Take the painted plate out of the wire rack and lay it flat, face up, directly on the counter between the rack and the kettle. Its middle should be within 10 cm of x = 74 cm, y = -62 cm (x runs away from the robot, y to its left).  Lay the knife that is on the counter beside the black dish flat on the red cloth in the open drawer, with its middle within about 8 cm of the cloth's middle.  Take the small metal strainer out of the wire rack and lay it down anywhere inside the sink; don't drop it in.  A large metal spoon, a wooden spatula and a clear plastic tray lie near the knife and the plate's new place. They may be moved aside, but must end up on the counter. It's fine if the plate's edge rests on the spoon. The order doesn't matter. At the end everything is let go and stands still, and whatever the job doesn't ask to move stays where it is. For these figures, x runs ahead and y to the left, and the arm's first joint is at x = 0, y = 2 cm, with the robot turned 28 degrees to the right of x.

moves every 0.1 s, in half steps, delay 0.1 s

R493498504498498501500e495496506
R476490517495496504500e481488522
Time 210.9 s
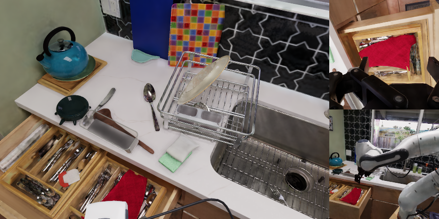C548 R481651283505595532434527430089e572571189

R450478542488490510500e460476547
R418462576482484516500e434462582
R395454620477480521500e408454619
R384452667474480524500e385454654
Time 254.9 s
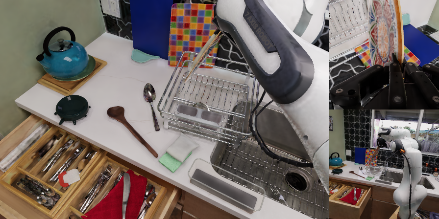C548 R537592409470574560425443533006e553571252

R499496490
R500500492
R500502494
R500502494
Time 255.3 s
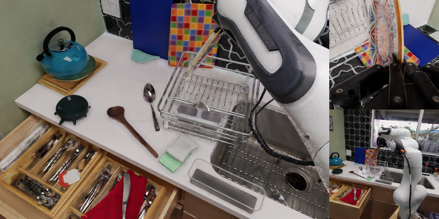C548 R537591408469574560425442533006e553571252

R501502496
R501502496
R501504496
R501504496
R501504496
R501502498
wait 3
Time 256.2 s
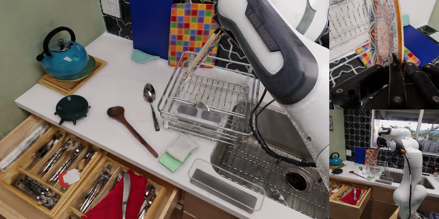C548 R537591407469574559425443533006e553571251

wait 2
R494498493495498497494
R489496484492496494494
R474492462481492485494
R461482445471490479494
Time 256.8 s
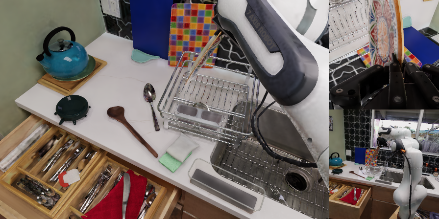C548 R537592405471578556423447534006e553571251

R449474434465488473494
R443470433462488471494
R443474442466484468494
R443482456470482469494
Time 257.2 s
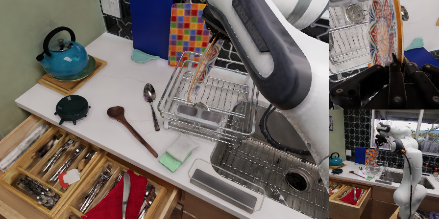C548 R531589392478589540414463536006e552571252

R444490471477476471494
R443494477480472473494
R441498484486462475494
R443500490491454478494
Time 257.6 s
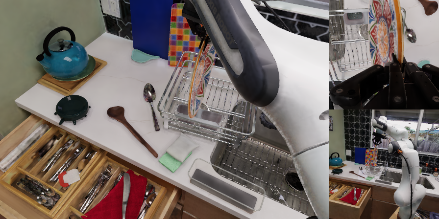C548 R523588382487596525406480529006e548575258

R442504494497448482494
R441504492499444484494
R443506490501442483494
R442506486501442483494
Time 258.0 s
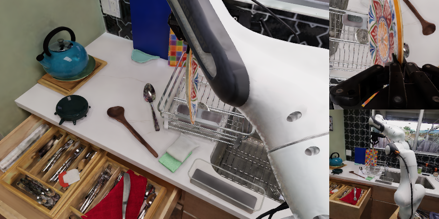C548 R513588378491598520401490503006e544578263

R439506484501442483494
R439506484500440485494
R436508489502440485494
R436512496504442484494
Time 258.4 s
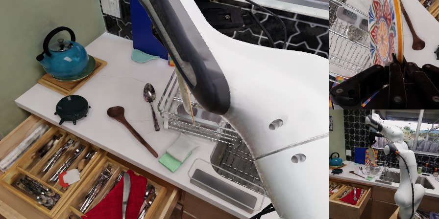C548 R505589374493598518403497475006e541578263

R431516506508442483494
R423520514510442483494
R414522527514444483494
R408526541517444487494
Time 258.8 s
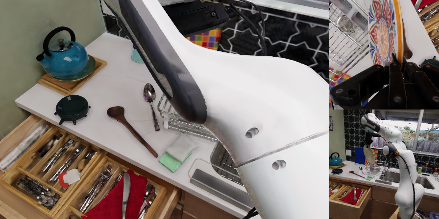C548 R495591373496598519414506450006e538579263

R405528553519446488494
R405530559521450488494
R422524554520460490494
R424526555520462490494
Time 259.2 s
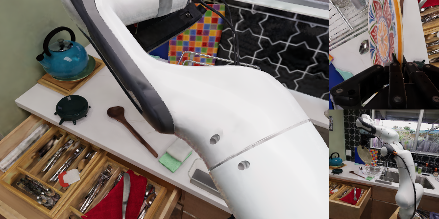C548 R484595377497597525427515433006e534581264

R424528560522460491494
R433528555521464492494
R434540559522464489494
R438552560521464488494
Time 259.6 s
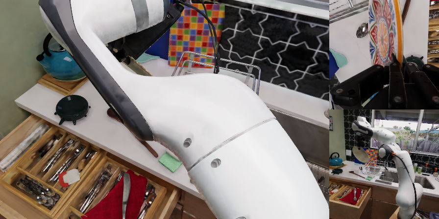C548 R473599384496594534441525423006e530584265

R445550554521468488494
R450560556523470487494
R454566557523470485494
R460568555523470485494
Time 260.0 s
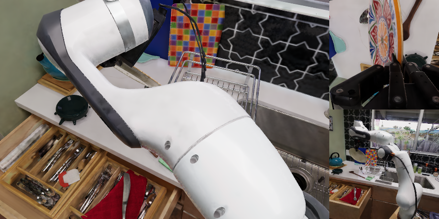C548 R467606391496591542453535419006e529584265

R466576556525472484494
R471580556525472484494
R473584558527474484494
R481564543521478488494
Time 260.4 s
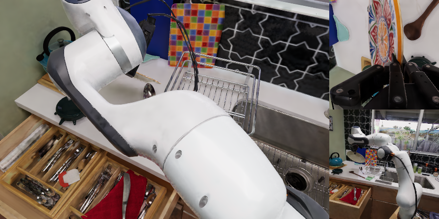C548 R462617399497586552466548419006e528585265

R484564544521480488494
R485564548523482485494
R483570557525480484494
R483562549521484488494
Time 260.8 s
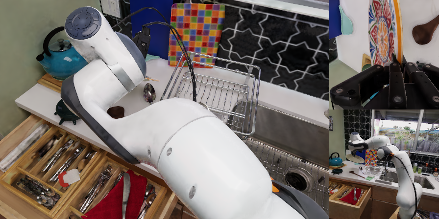C548 R460627405498580560476558422006e528585266

R482566553522486489494
R483566557524486489494
R481570564528488488494
R483560555522490491494
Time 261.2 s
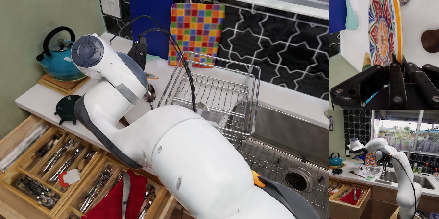C548 R459638413498573568487568428006e525589269

R481564556525492493494
R480564560525494493494
R480568566529494492494
R479556558523496493494
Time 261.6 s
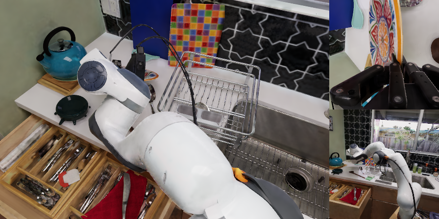C548 R459648420499566576492575435006e522595273

R476552559526496495494
R474542560526496495494
R472534560526496495494
R473532556522496496494
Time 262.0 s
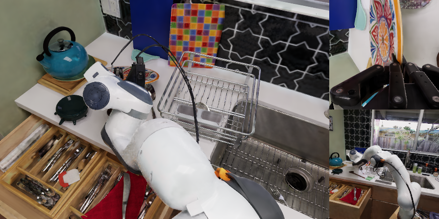C548 R459657425501560580496580440006e519600276

R471524550520496498494
R473518543518496499494
R474510539518496499494
R475508534516496497494
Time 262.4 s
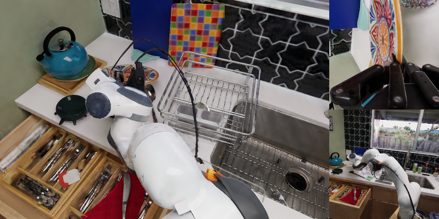C548 R458662430501554584498584446006e516607279

R476506532514496498494
R475506530514496498494
R475508530515496500494
R477506528513496500494
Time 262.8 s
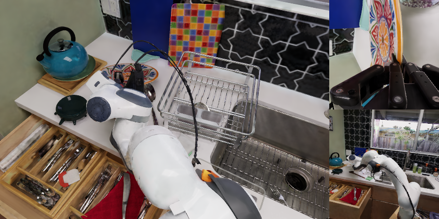C548 R457664432502552585499585448006e515610280

R478502523511496501494
R478498519510496499494
R480494516508496500494
R479492514508496500494
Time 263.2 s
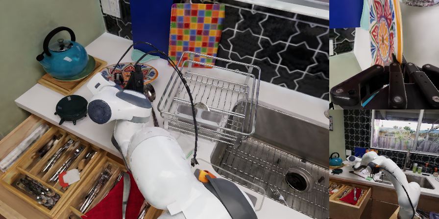C548 R457665433502551586499586449006e514613281

R481494514509496502494
R482496511506498500494
R488498508
R493498504
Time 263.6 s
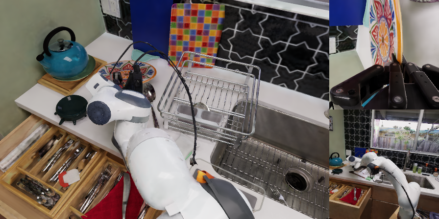C548 R455665434500548588500588452006e513615282

R499496502
R502496501
R504496501
R506500498
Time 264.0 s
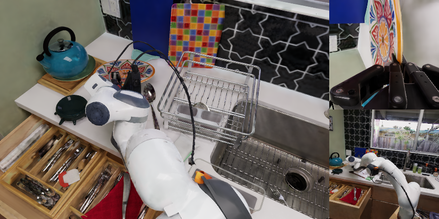C548 R454664435500547588500588453006e513616282

R506502498
R506502498
R504502499
R504502499
R504502499
R503502497
hold
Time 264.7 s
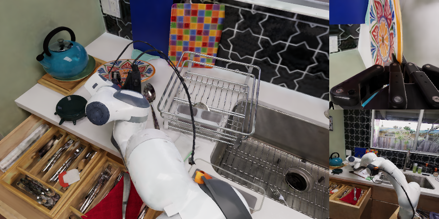C548 R454664435501547588500588453006e513616282

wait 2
R500512500501500502494
R499524502
R495546506503500503494
R493564510505500503494
R491562511507498502494
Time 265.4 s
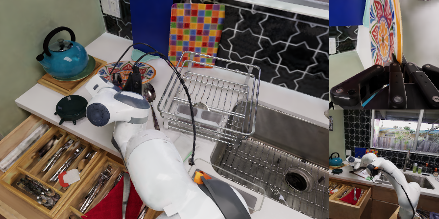C548 R455668435502548588498588452006e513618282

R486552510508496500494
R484526509508494500494
R483508507508494500494
R483504505504496501526
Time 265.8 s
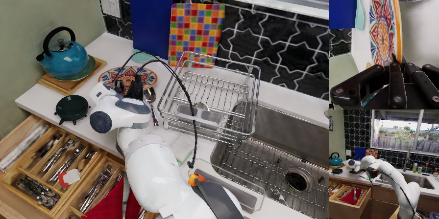C548 R456675436502547588498588453006e512622283

R485506504500496500526
R487516504492496500524
R489530505483496499515
R493540506474494497506
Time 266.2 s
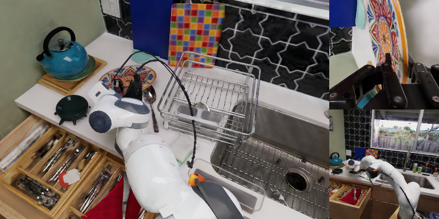C548 R455675436502549587497587452029e512622284

R494544508470494496500
R495538497474494497500
R495530489480494497500
R492522471487496498500
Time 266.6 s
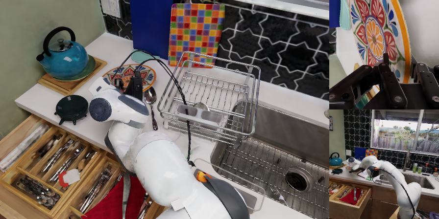C548 R455679436501560580498580440032e515624286

R492514457491496498500
R494492443493498498500
R497472434493498498500
R502432435
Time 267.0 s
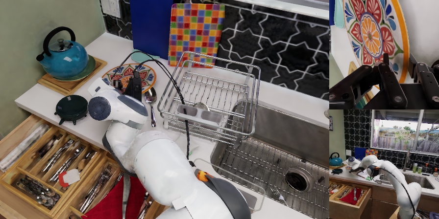C548 R453679433500562578499578438032e515621285

R507400438
R512376442
R517368443496500495500
R514372442494498493500
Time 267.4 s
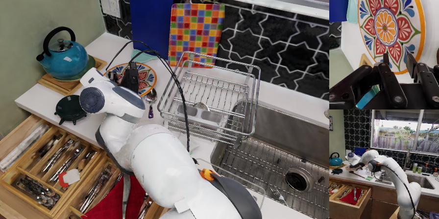C548 R452662428499561579497579439032e516609280

R510382441492498494500
R508416448490498495500
R504448455491496496500
R503486466491496496500
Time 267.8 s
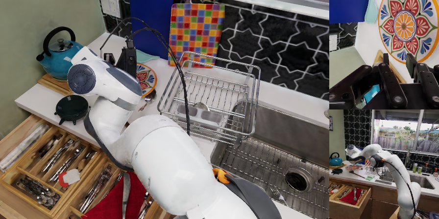C548 R453640423500560580498580440032e518599274

R503514474493496496500
R502526479493496496500
R501528481493496496500
R499522482494496495500
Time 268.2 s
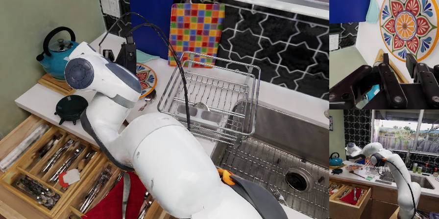C548 R454638422500561579498579439032e519596273

R497518484495496497500
R498514486
R499510488
R500504494
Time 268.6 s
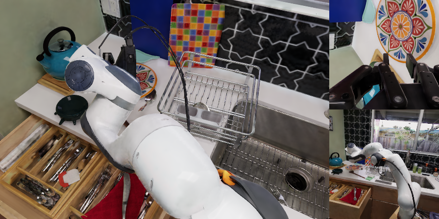C548 R454640420500563578500578437032e519596272

hold
hold
hold
R497500503
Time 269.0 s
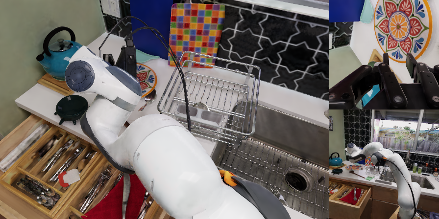C548 R454640419500563577500577437032e520595271

R497500503
R497500503
hold
hold
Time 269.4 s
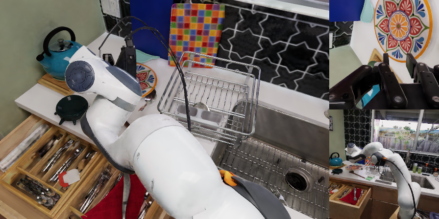C548 R454640419500563577500577437032e520595272

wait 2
R515502508498504499500e501504504
R552506520493510498500e510504512
R611512536484520496500e523506520
R676520547473530493500e538508531
R729524548461536495500e553510539
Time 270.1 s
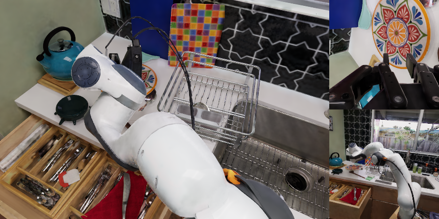C548 R462642421504567574497575433032e522595273

R758528535451538498500e567512545
R768534511443536504500e577514548
R762536484436532510500e585516548
R742534457433524520500e590518545
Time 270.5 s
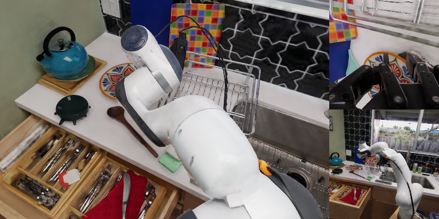C548 R502648426518583554482556419032e532595278

R711526436434516530500e591520542
R676516424438506537500e592522536
R641504419445500541500e589524532
R608492421454494543500e581526528
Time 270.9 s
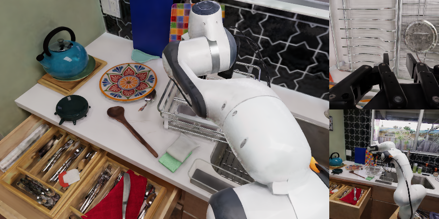C548 R540652414505598518468519407032e547595282

R580484431462490540500e570526525
R553482445473490535500e555528524
R530486466482492524500e537526520
R510492485489494514500e520524519
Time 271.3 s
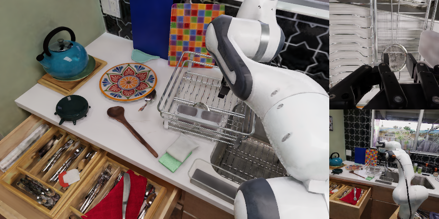C548 R552650404486599502470498405032e556595283

R498496494493496506500
R494500500
hold
hold
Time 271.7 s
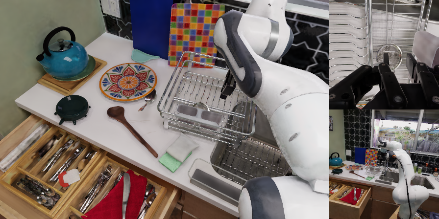C548 R551650403484599500471496404032e558596284

R502498501
R504496505
R504494505
R504494505
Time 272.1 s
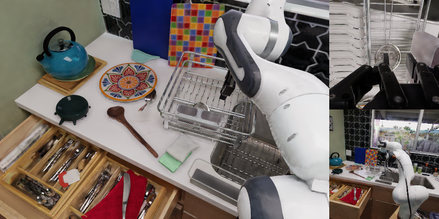C548 R551650402484599499472494404032e558597285

R503494503
hold
hold
hold
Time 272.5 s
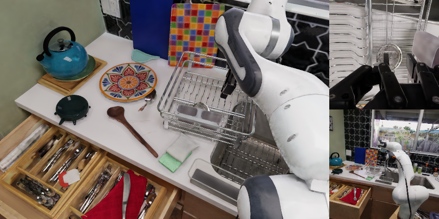C548 R552649403483599499472494404032e558599286

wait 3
R499514498
R499526498498502499500
R498556501496504499500
R497580503494504500500
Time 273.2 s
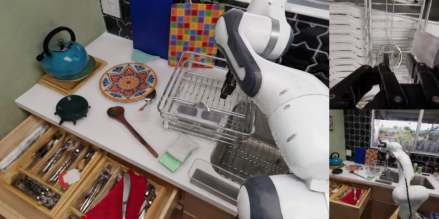C548 R551651403483599498472493404032e558599286

R495580506496506499500
R493588506498506499500
R491590505498506499500
R488588503
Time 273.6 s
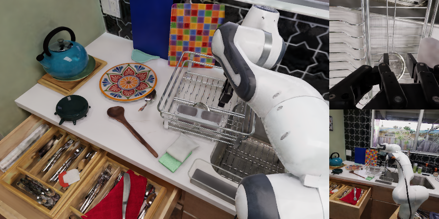C548 R551663403483598495470490405032e558602288

R485590500
R485590498
R484578494
R487566491
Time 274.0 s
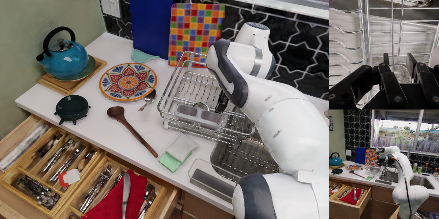C548 R550676404483598493470488405032e558603289

R490544493
R494530493
R496514495
R497506497
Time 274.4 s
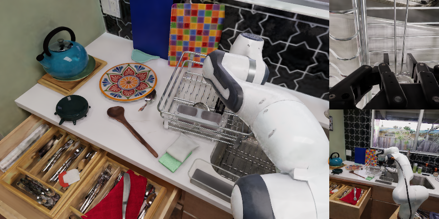C548 R548683404483598493469488406032e557603289

R497502497502502499468
R499502496502502499468
R499502496502502499472
R499502496502502499481
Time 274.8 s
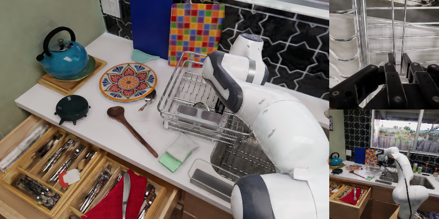C548 R548683404483598493469488406017e557603289

R499502496502502499485
R498502494502502499485
R498502494502500499485
R498502494
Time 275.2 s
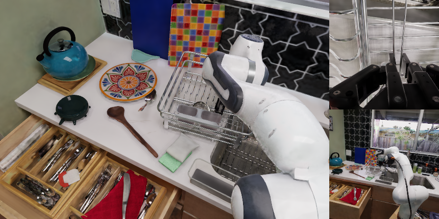C548 R548683404483598495469489406015e557602288

R498502494
R499502496
hold
R504490501
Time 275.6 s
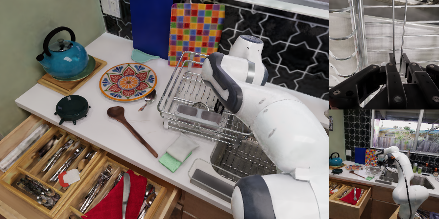C548 R548683403483598495468489406015e556601287

R507478502
R514444504
R518410505
R518372505
R516350506502500499490
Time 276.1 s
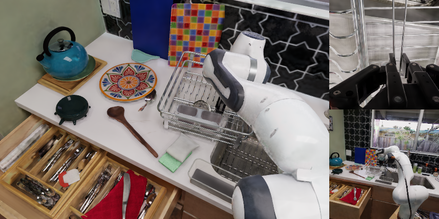C548 R549678403483598495468490406015e556600287

R514342504506500500490
R513344502508500500490
R511374501
R511404501
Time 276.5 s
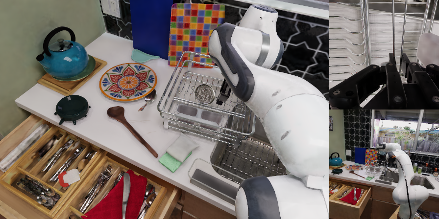C548 R550654403483599499469494405015e557597284

R511444503
R512472505e508520514
R512488507e506520515
R512494507
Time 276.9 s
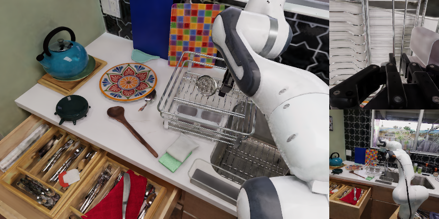C548 R549648402483599500469494405015e557596284

R511494509
R511494509
R510488512e505516511
R506480515e504508507
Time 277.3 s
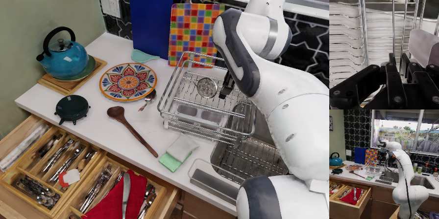C548 R550651401483598496469491405015e557598285

R503470516508500500490
R500466513508500500490
R498470507506500500490
R499482502
